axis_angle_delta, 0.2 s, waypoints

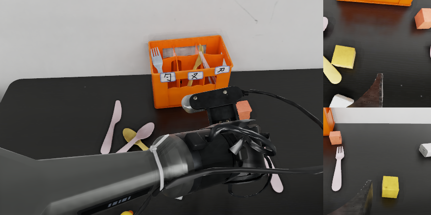R 170 -317 126, 92 -11 -38, -10 -99 5, 100. L 307 -63 116, 58 -13 -81, 1 -99 17, 75. Camera 18 38 558, 66 2 -75, -1 -100 -4

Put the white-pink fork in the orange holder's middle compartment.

left position: 0.5 -3.9 -1.4; rotation: 0.57 0.08 0.82 2.4; gripper: 7.3
